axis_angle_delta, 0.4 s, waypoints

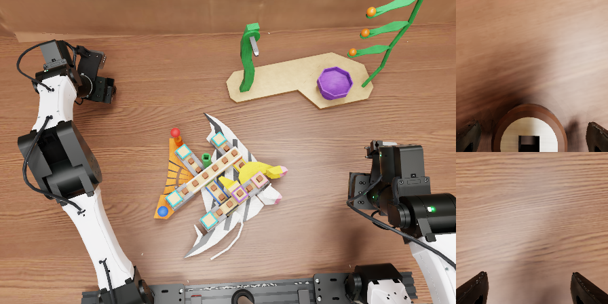R 213 -260 170, 42 -8 -91, -12 -99 3, 59. L 579 388 26, 47 -12 -88, -27 -96 -1, 76. Camera 44 46 888, 34 -2 -94, -6 -100 0

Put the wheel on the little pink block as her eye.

right position: -0.1 -3.4 0.6; rotation: 0.16 -0.76 -0.63 5.8; gripper: 6.0
left position: -0.2 0.1 0.0; rotation: -0.94 0.02 -0.35 1.3; gripper: 7.6
